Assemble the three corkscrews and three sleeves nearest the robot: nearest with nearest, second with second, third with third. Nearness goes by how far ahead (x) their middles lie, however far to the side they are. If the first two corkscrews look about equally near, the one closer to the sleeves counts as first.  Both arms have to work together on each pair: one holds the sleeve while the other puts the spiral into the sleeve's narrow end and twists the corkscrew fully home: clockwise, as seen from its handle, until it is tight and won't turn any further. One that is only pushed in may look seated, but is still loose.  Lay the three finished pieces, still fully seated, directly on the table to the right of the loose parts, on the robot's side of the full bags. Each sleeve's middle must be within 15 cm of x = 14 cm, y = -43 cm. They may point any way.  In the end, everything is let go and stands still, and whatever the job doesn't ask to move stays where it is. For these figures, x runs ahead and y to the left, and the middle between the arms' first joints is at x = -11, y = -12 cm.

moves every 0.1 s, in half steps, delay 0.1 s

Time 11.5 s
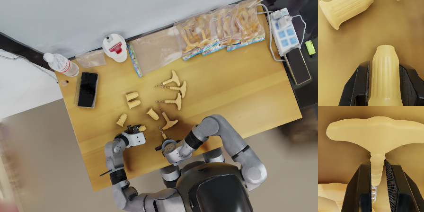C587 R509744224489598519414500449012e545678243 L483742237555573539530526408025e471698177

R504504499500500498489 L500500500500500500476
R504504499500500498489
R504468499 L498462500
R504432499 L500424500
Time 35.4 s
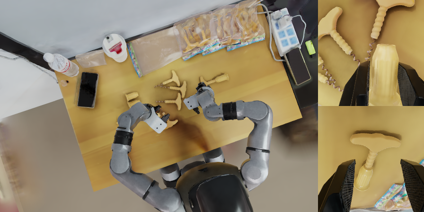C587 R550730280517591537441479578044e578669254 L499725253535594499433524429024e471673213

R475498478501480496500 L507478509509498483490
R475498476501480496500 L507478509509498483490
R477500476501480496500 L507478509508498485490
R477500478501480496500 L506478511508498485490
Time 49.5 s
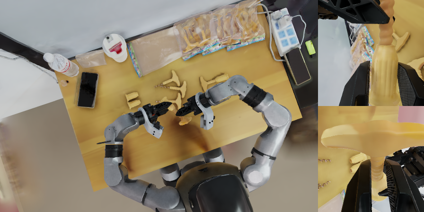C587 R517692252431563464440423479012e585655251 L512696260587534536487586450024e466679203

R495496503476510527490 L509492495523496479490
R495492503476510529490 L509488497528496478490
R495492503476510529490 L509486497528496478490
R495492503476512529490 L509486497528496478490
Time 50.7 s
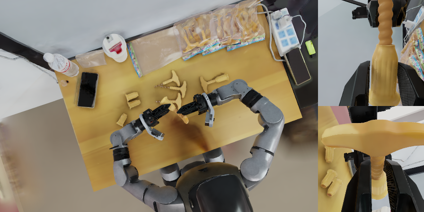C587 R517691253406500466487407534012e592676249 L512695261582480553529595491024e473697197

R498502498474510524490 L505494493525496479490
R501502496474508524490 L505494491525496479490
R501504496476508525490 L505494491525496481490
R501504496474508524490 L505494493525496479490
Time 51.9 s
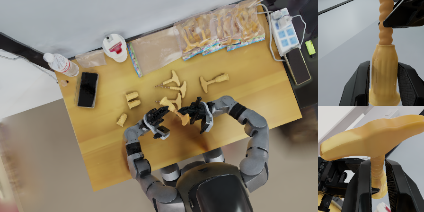C587 R517690253412453491529432567012e589695242 L512694260563440549555579527024e483706201

R501504496 L507494497
R501504496 L507494497
R501504496 L507496497
R499504496 L505496497
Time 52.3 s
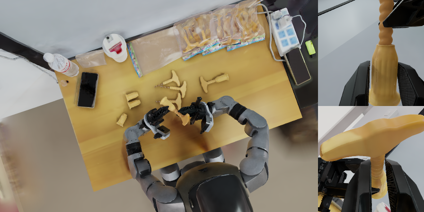C587 R517690253412453491530432567012e589695242 L512694260563439548555579528024e483706201

R499504496 L505496497
R498506498 L504498499
R498506498
R498506498
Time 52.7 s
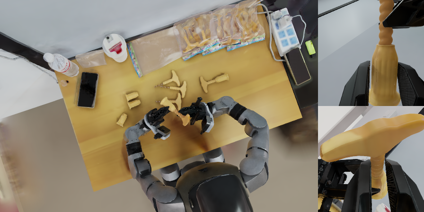C587 R517689253413452491530433568012e589695241 L512693260563438547556578528024e483706201

R498506498
R498506498
R498506498 L502500500500502500523
R498504498 L500500500500502500523
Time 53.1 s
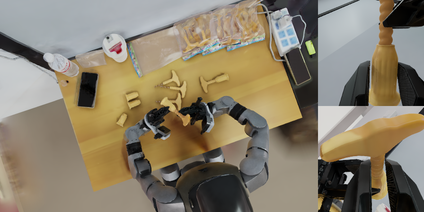C587 R517689253413452491530433568012e589695241 L512693260563438547556578528026e483706201

L500502500500500502518
R502490498 L496508501497496504500
R502490498 L496508501
R502492500 L495502503
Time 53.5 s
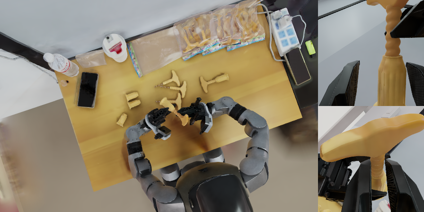C587 R517691253411454491528432567012e589695241 L513693259564438546556578527046e484706201

R502492500 L496500501
R509492495 L489508494498500500509
R516490488 L483516489498500500509
R518492485 L480524485498500500505
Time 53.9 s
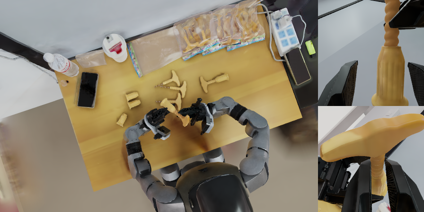C587 R518690252412454491529432568012e590695241 L512693259563438546556578528051e483706201

R517492480 L482528483
R517492478 L482528483
R515494482 L488522488
R513500496505500495490 L488524496492500501500
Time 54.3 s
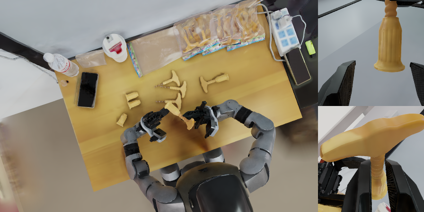C587 R521689249412453491529433568012e595694239 L508697257562437547557577528054e481705200

R511508506508500487490 L487528504486498500500
R515512510511502481490 L485532508482496499500
R514512512509502483490 L485532508480496499500
R514512512509502483490 L483530506478496499500
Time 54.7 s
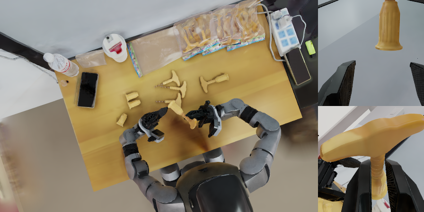C587 R524690250409460490525427564012e599691239 L506701257561441553557579524054e481704200

R516514515509502481490 L481530505478496499500
R522516517509504479490 L477528507478494497500
R520514515509502481490 L477528507478494497500
R522514515511502481490 L479526507479494495500
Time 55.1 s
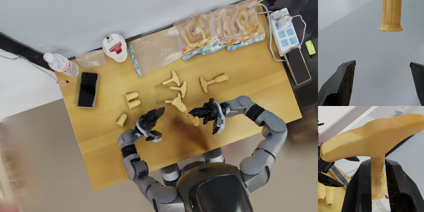C587 R527692252405472489517421559012e602686240 L503707258559448561556581515054e480704200

R524516518511504481490 L477524507477494494500
R525518520511504479490 L477522507477492494500
R524518518511504479490 L477522505479492495500
R526518518509504481490 L475520504479494495500
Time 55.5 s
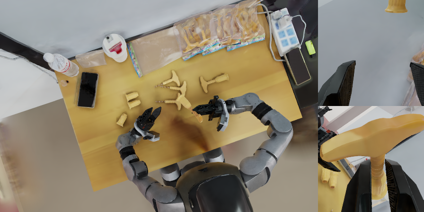C587 R532694255402485489507415552012e604682240 L499711259555456571558582505054e480704199

R528518518509504481490 L475520504478494497500
R528520518511502481490 L477518503478494497500
R528520518511502479490 L477516503481492495500
R528522516511502479490 L476514500481494495500
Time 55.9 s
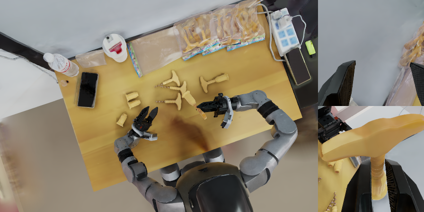C587 R536696258401494489500412547012e605679239 L496715260553465577558581497054e479704198

R530520519511504479490e509492493 L476512500482494495500
R530522517511504479490 L478512501481494495500
R529516521511504483490 L478512501482492495500
R529516521511504481490 L476508500485492494500e491500476
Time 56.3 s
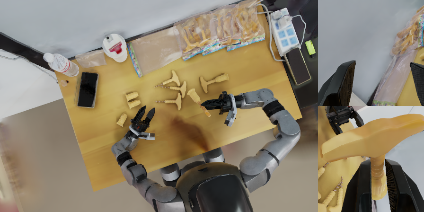C587 R540700260401506490490410542012e607677239 L492718260550474583559580489054e479705195

R530518519511504481490 L482506501485494494500e490498474
R532518519511504481490 L484512500481494495500
R530520519511504481490 L484510500482494495500
R532520519511504481490 L482506501484494496500
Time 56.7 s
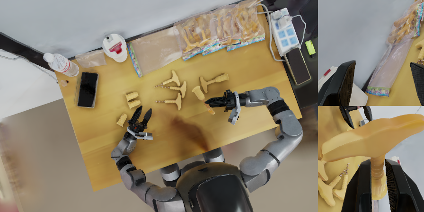C587 R545702263402516492482409537012e607676238 L489720259546482587561577483054e478705191

R531518521511504481490 L482506501482494495500
R533518521511504481490 L482508499482494495500
R531518521511506481490 L482506501482494495500
R534520519511506481490 L482508499482494497500
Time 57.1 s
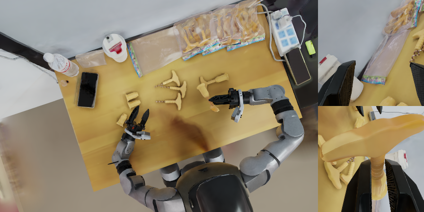C587 R549705265404526494474409532012e608674238 L486722259543491590563574477054e477705186

R534520519511506481490 L482508497482494497500
R535520521511506481490 L482508497482494495500
R534520519511504481490 L482506499484494496500
R534520519511504481490 L482506497482494495500
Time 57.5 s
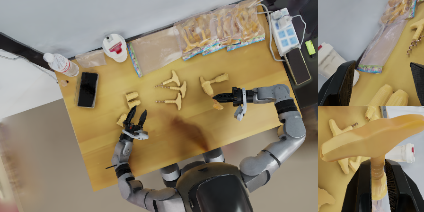C587 R554709268407537498464411526012e608673238 L483723259540501592565570471054e475703182

R536518519511506481490 L482508495482494497500
R535518521511506483490 L482508495482494497500
R535518521511506483490 L482506497482494497500
R536520519511506481490 L482506495482494495500
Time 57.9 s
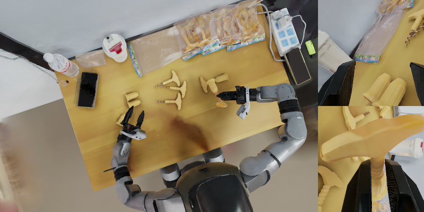C587 R559711270411545501456413521012e609672238 L480724258537511592567566466054e473701179

R534518519511506481490 L482506495482494495500
R536520519511506481490 L482506495482494495500
R536520519509506481490 L482506495482494497500
R538520520511506481490 L483506493482494497500
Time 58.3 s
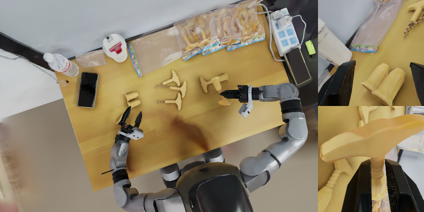C587 R563714272415552504449416517012e609672238 L478725258535518592569561461054e472699177

R537520522511506481490 L483506493482494497500
R537520522511506481490 L483506493482494497500
R538522520511506481490 L483504493482494497500
R538520520511506481490 L483504493482494497500
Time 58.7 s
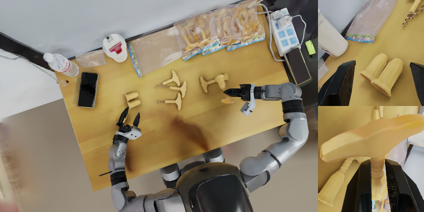C587 R568717275420560508442420514012e609671237 L475726257533528590571556457054e470696175

R539520520513506480490 L481504493482492497500
R540520518511506479490 L481502493482492497500
R538520518511506481490 L481502493482492497500
R536520517511506481490 L481500493482492497500
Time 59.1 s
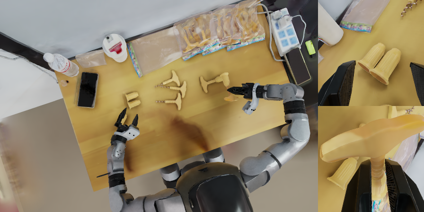C587 R573720277427567514434425510012e610671237 L473727255530537588573550453054e468692174

R538522518511506479490 L479500493482492497500
R540522518511506479490 L479500493482494497500
R540522518511506479490 L481500493482494497500
R540522516511506477490 L481498495482492497500
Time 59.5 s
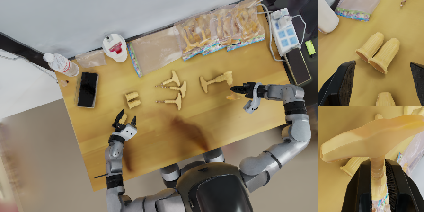C587 R578724279434573519427432507012e610670236 L471728254529548583576542450054e466689174

R540522516513506478490 L481498495482492499500
R540522518513506478490 L479498495480492499500
R538520520513506478490 L481498493482492499500
R539520520513506478490 L481498491480492497500
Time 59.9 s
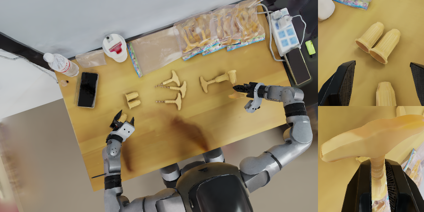C587 R582727281442578524421439504012e611670235 L469728253526556578578536448054e465686175

R540520518513506478490 L481500491480492497500
R542522518514506476490 L481498493480492499500
R540520518514506476490 L481502491480492499500
R540520518514506476490 L481502489478492499500
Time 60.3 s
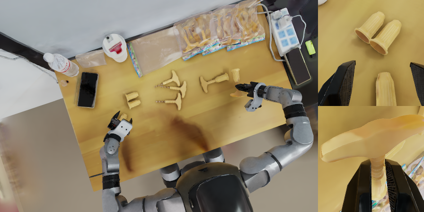C587 R586731283451582530415448501012e612670234 L467728252525565572580528447054e464683176

R540522516514506474490 L481502489476492498500
R540520516516506474490 L481502489478492499500e498496512
R536516515513504478490 L483504489480492499500e499500510
R534514515513504480490 L481500491482492499500
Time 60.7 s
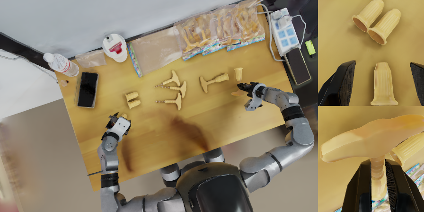C587 R590735285462584538409459499012e613671232 L465729250525574562583517447054e463681179

R534516513511504479490 L481496495484494502500
R531518511511504479490 L481502491484494502500
R529514510509504481490 L481504489486494502500
R527514508509504483490 L481504491488494502500
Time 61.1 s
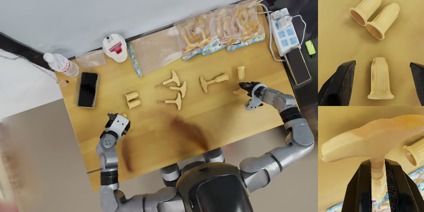C587 R593737287469585543406467499012e613671232 L465729249525579557584512447054e463681181

R525514508509504483490 L481502493487494504500
R525514508509504483490 L481500493487492504500
R523510507508504485490 L483502493490494502500
R523510506506502489490 L483502493490494502500
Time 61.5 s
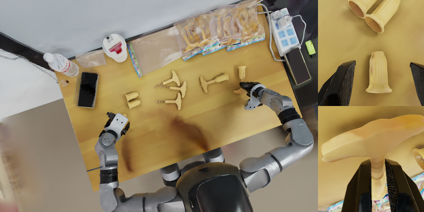C587 R595739288476585547403474499012e613672231 L464729248524583550585506448054e463680183

R521510505503502492490 L482500495491494503500
R521510505501502494490 L484500496491496503500
R523506506501502494490 L486500498493496503500
R523506506501502494490 L486500498493496503500
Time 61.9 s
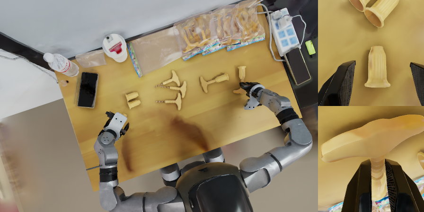C587 R595741288477585547403475498012e613673231 L463729247524585547586504449054e462680184

R522508503501502494490 L486502498493496503500
R521508505 L486500498493496503500
R521506505503502494490 L486500498491494503500
R521508505501502494490 L486500498491494503500
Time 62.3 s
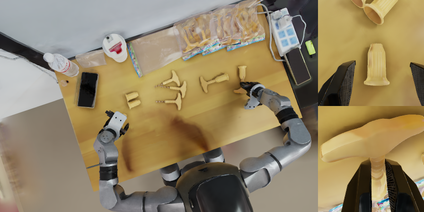C587 R596742289477585547403474498012e613674232 L463730247524587543586501450054e462680186

R522508503501502494490 L486502496491494503500
R524512502499502494490 L486502496493496503500
R525514498499502494490 L486500498493496503500
R525516498499502492490 L486500498493496503500
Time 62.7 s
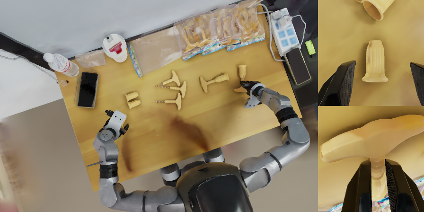C587 R596742290475584549404473498012e612675232 L463730246524589538587498451054e462679187

R523514495497502491490 L486500498495496503500
R523514493497502491490 L486500500
R524514489495502491490 L488498502
R522512489497502491490 L488496502
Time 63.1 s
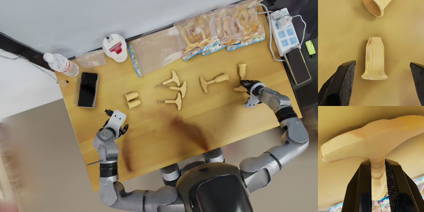C587 R596742291475583549404472497012e612675233 L462730246523590536588497452054e462679188

R522514489495502491490 L491496503
R522512491495502491490 L493496503
R522512491495502491490 L496498501
R520512491497502491490
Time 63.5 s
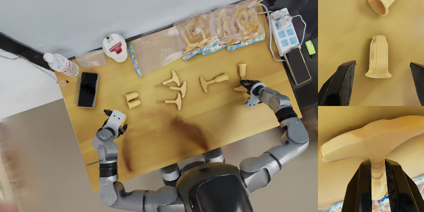C587 R596742291475583550404473497012e612676233 L461730246522590537588498453054e462679188

R518510490497502493490
R516510490497502493490
R516510490495502493490
R516510490495502493490
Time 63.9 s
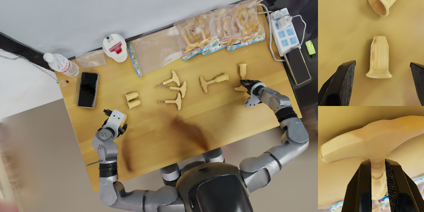C587 R597742291475583550404473497012e612676233 L461730246522590537588498453054e462679188

R516510490495502493514
R516510490495502493513
R511508494497500495509
R511506496
